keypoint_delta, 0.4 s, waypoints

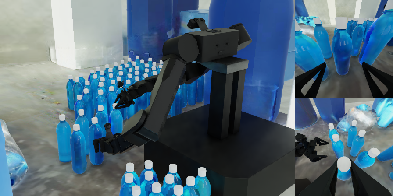R -172 659 1670, -77 50 -40, -46 1 89, 29. L -227 782 1513, -52 20 83, 85 -1 53, 96. Camera 954, 0 34 94, 100 0 0

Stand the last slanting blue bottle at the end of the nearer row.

R493502491489505525516504472 L500500500504500502496500498
